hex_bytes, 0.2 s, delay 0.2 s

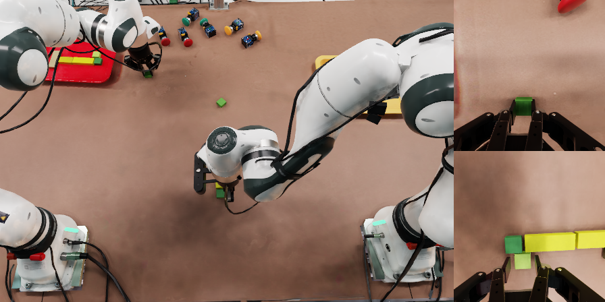R -3 995 314, 3 100 0, -3 0 100, 44. L -320 1000 787, 0 100 0, 100 0 4, 27. Camera 1016, -1 91 41, 100 1 0

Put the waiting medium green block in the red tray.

8479437787FB8348A67E38407847088097F3802FFD
